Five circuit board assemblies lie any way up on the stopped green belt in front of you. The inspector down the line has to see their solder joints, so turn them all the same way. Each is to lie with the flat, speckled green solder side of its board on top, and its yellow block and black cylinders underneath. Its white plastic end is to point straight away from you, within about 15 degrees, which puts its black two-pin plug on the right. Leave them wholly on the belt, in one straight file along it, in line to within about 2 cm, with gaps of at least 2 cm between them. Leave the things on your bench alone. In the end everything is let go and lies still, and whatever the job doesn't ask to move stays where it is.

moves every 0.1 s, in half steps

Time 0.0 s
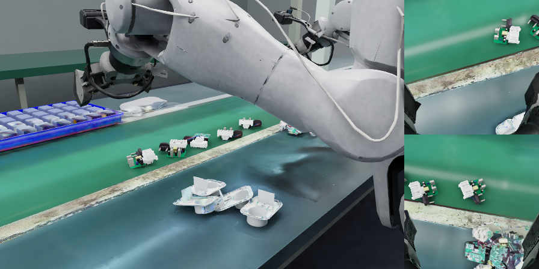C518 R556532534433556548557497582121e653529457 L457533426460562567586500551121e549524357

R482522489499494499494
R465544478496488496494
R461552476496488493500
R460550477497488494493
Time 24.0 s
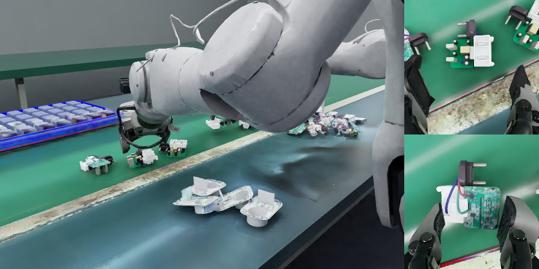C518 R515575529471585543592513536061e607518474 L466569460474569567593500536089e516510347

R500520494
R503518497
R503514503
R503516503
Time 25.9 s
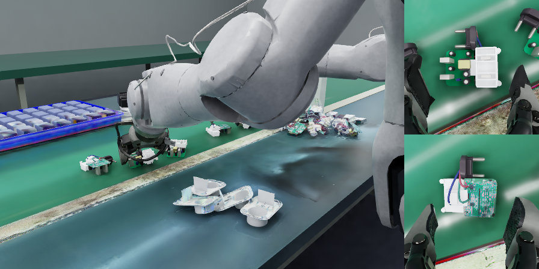C518 R517575527472586543593513536077e607520469 L463579466474569567593500536089e516512357

R505478490e501506475 L494516520
R502484485 L497502511500500500468
R503482486 L497496506500500500468
R503482489 L500496506500500500478
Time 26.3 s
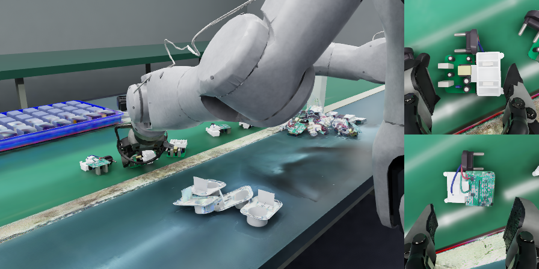C518 R518571525471586543592513536077e607521466 L462581467474570567593500536075e516513359

R504486493 L500496506501500501482
R504488493e497502479 L500496506501500501482
R503488494e494502476 L501496504500500500482
R501490486
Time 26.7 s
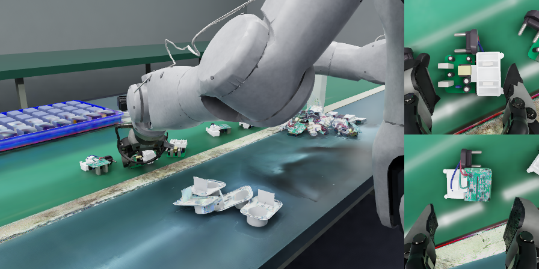C518 R519569524472586543593513536077e608521463 L462581467474570567593500536075e516513359

R500488489 L498496504
R500492494
R500496497
hold
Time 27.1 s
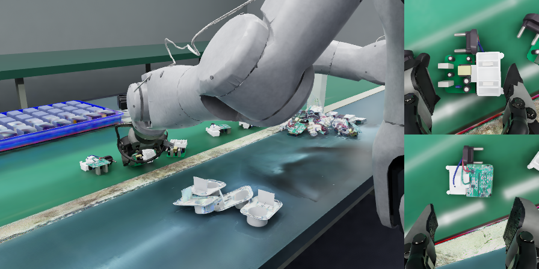C518 R519567523471586543592513536077e608521462 L462580468474570567593500536075e516512360

hold
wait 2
L503472503502498496490
L505442506502498490490
L503428506503498492490
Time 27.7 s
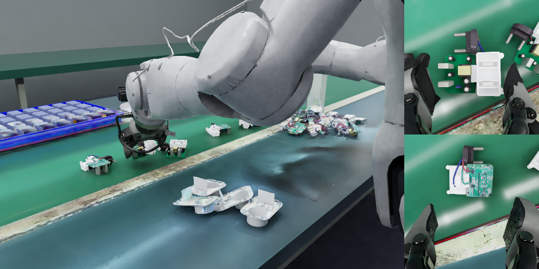C518 R519567523471586543592513536077e608522462 L464574469476570567593496537075e515512359

L505440512502496482490
L515448522502494470490
R493486493502492514500e518512472 L516450529504492466490
R488472484507484529500e541524459 L517454530506492465490
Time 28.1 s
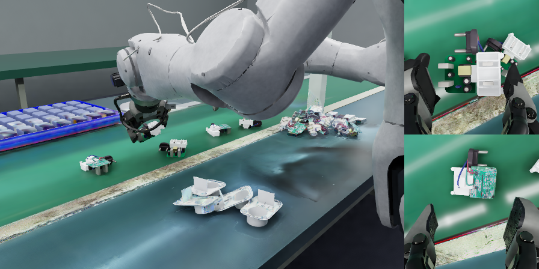C518 R518565522464583543590519540077e610523460 L467564473489573567588476541075e513511362

R491470476507482534500 L517460528504492463490
R495472477507482534500 L516460526503492465490
R495470480507482534496 L516458529503492465490
R495470480509482533500 L516458529504492463490
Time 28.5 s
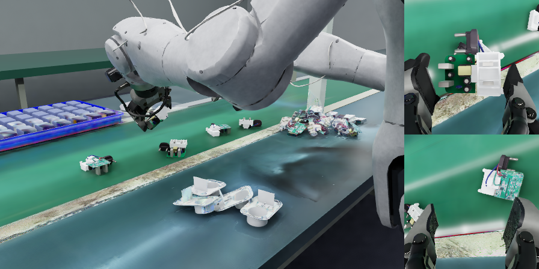C518 R515558518438567540576537554076e621527453 L471556478505573568576453545075e512510369

R494470481509482533500 L516460529504492463490
R495472483509484533500e553510489 L515460527504492466490
R495472483509484533500e550508492 L517460528504492466490
R495472480509482533500 L517460528504494463490
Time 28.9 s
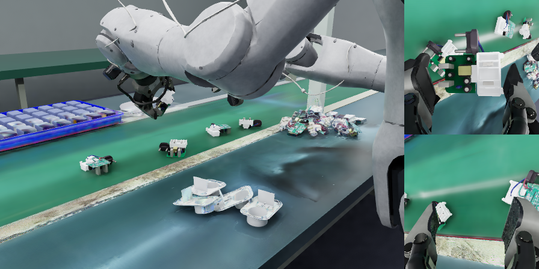C518 R512550513419547535557550565074e630529450 L476549483520568570559434547075e511508376

R496470481509482533495 L517460528504494463490
R496470484509482533495 L516458529504492463490
R495472483509482533500 L519460529504492463490
R495474483507482531500 L519460526503492465490
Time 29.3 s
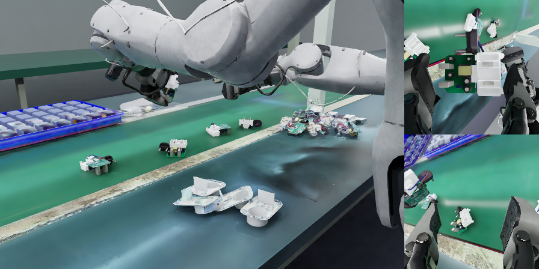C518 R510543509406523525533557575070e636530450 L480541489533560573536420548075e511506383

R494474481507482531500 L519460526503492465490
R493472484509482533500 L517460528504492463490
R492472486509482533500 L517462528504494463490
R491470487509482533500 L519460526504494463490e491484517
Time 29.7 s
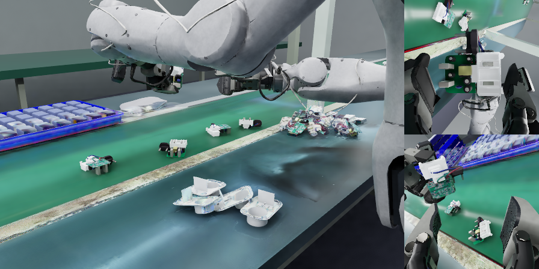C518 R509536504401498512508557582070e637530454 L484533494544547577511413548075e511504389

R489468485509482533494 L520458528504492463490e491486511
R488468484507482531494 L518466525501492466490
R488466484507482534495 L518466525501494466490
R488466484507482534500 L519462526504494463490
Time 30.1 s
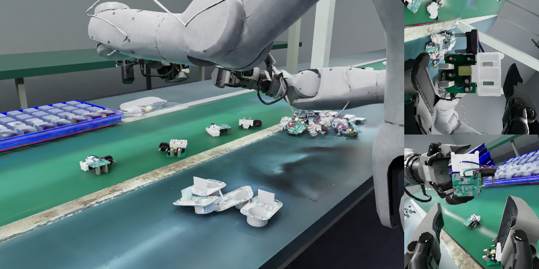C518 R507529500404473498484551584064e634529460 L488526499550534580486412546075e510502392

R492484494504490519500 L509476516502496479490
R494494503e495498518 L504492504502498493490
R499496501e504500510
hold
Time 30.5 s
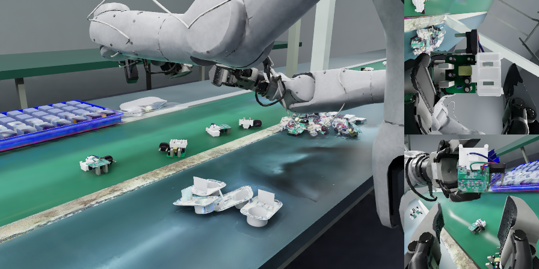C518 R507528499405468495479549584063e632529463 L489523501551530581480413545075e511502393

R500496503
R500496503
R500496503
hold
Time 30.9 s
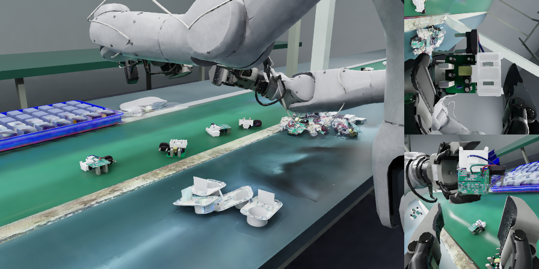C518 R506527500405468495479549584063e632529463 L489524501551530581480413545075e511502393

hold
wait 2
R476498495501498499500
R459498491502498496500
R454494488502496496500
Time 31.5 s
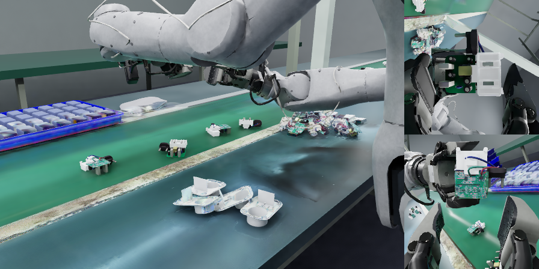C518 R502527499405470494479549584063e629528465 L489524501551530581480413545075e511502393

R472496491e487494521
R475498493e494494522
R478502494502498496500
R478500494
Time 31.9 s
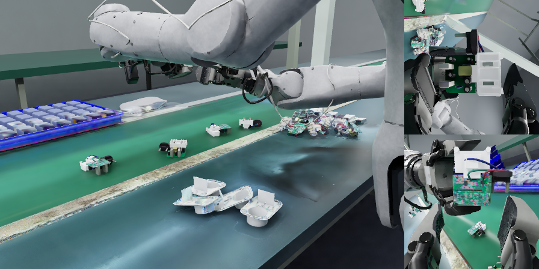C518 R497527498405471493479549584063e626527468 L489524501551530581480413545075e511502393

R482498495
R483498494
R483498494500498497500
R483498494e494494517
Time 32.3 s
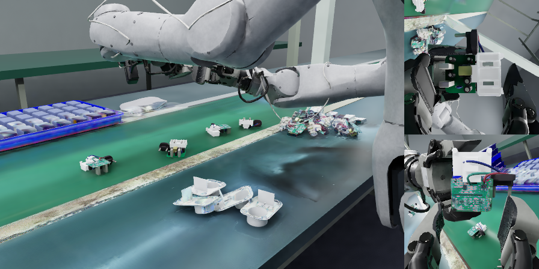C518 R494526497404472492479550584063e624526468 L489524501551530581480413545075e511502393

R485498495e494494520
R490502495
R496502498501500499466
R497502500501500499466
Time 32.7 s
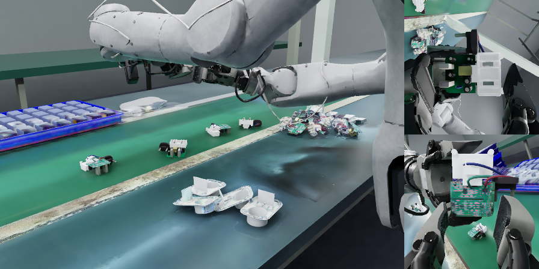C518 R492526497404473492478549584048e623525471 L489524501551530581480413545075e511502393

R499502499500500500477
R499502499500500500487
R499502499500500500487
R500502500501500499487
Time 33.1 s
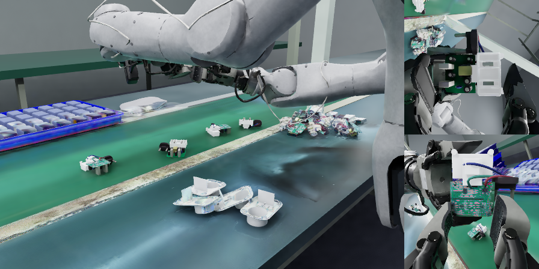C518 R492526497404472492479549584044e623525471 L488523501551530581480413545075e511502393

hold
R499500499
hold
R501500499
R501502499 L500502500499500501517
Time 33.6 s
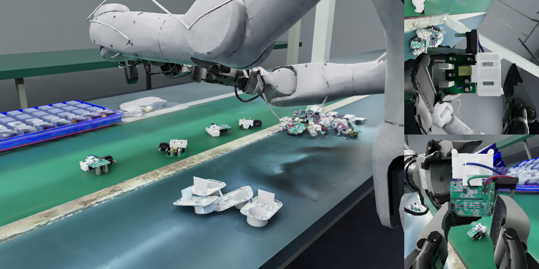C518 R492526497404473492479549585044e623525471 L488523501551530581480413545076e511502393

L500502500499500501517
L500500500500500500514
hold
hold
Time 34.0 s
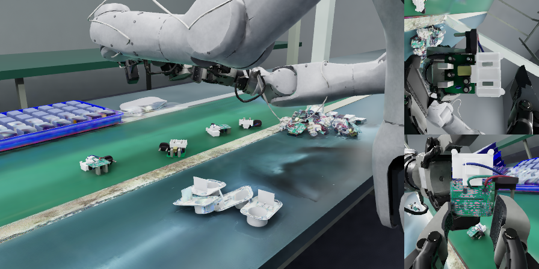C518 R492526497404473491479549585044e623526471 L489523501551530581480413545091e511502393

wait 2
L485492478
L470484456
R500514506501504486490 L460480442
R501530510501510472490 L461480443
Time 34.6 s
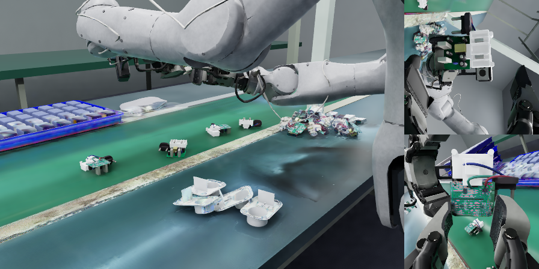C518 R492529498402481494485550585044e625526470 L484520493551530581480413545091e509502388

R504532513503514468490 L477488467e477492467
R505532512503514468490 L492496488e481490477
R505532512503512468490 L502506496
R505530512504512469490
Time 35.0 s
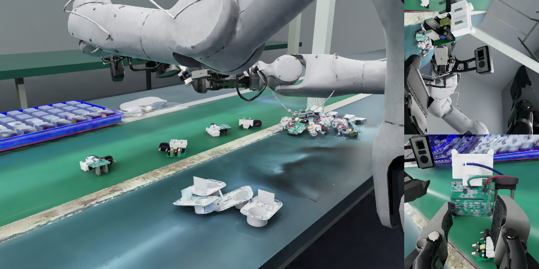C518 R493537500400505503506550586044e628527467 L482520490551530581479413545091e506501384

R504530513505514468490
R502532511504514466490
R500530508503512468490 Le486490491
R500526508501512469490 Le485488487
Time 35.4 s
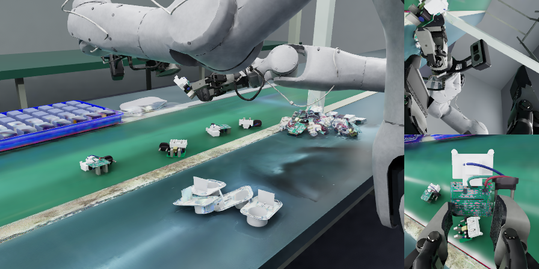C518 R494546503406531513527544586044e627527467 L482519490551530581479413545091e505501383

R498522510504512469490 L499504499
R498522510504512469490
R497524511504512469490
R497526511504512469490
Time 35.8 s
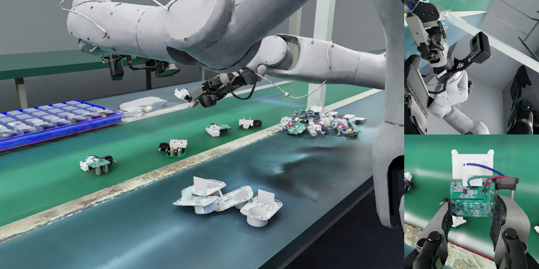C518 R495553506418552523544533583044e622526468 L482519490551530581480413545091e505500382

R497528511503512468490
R497526511503512468490 Le488488490
R495524513505512468490 Le486488488
R494526511504514466490 L500504497
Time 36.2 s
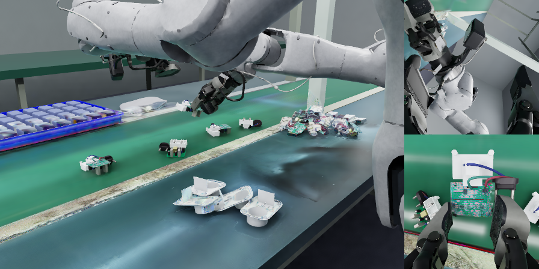C518 R496561508436570531559519579044e613522470 L481519490551530581480413545091e503499381

R495530510503514468490
R494530511503512468490
R495538510502510473490
R494536508504506480490
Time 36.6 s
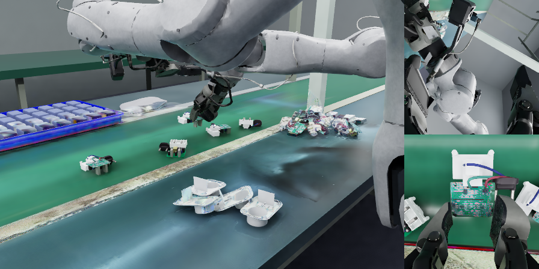C518 R496570510455581537567504574043e603516471 L482519490551530581480413545091e503499381

R497534506503504486490
R496518504502504493490 Le489490494
R496512501 Le488488492
R496514501
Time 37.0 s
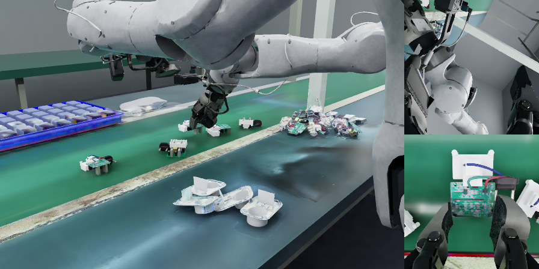C518 R496575511459583538569500573043e599514471 L482520489551530581480413545091e502498380

R497516500
R497512500
R496510498
R497510500
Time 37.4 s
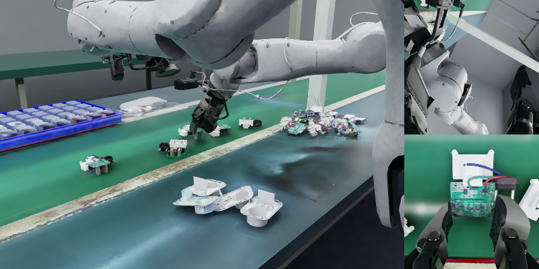C518 R497578511460583538569500572043e598513470 L482519490551530581480413545091e502498379

R497510500e495494510
R497508500e495494510
R498502507 Le492492497
R498498507 Le492492497
